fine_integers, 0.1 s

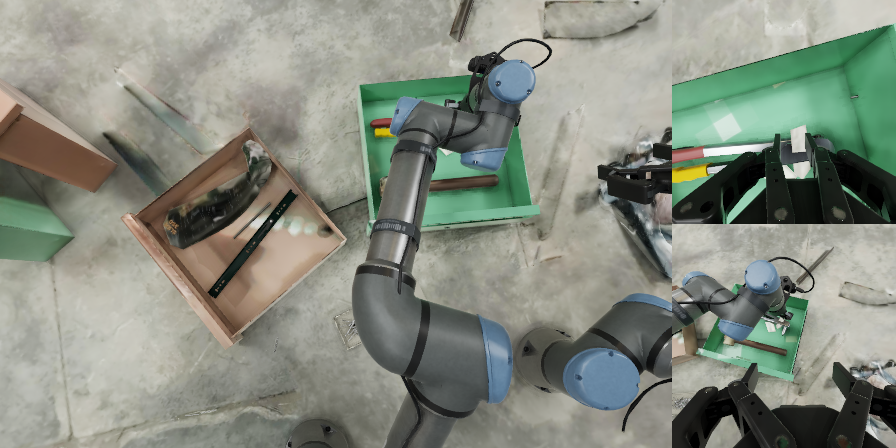R 372 -363 433, 51 0 -86, 0 -100 1, 87. L 628 -331 60, 18 -10 -98, -49 -87 0, 32. Camera 360 113 1027, 13 -5 -99, -36 -93 0
37207,-36297,43292,30267,99,8221,8712,62753,-33068,6013,29720,-7874,3121,3197

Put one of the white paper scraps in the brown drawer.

37208,-36297,43293,30267,100,8221,8709,63439,-34626,5621,29756,-7099,3403,3206
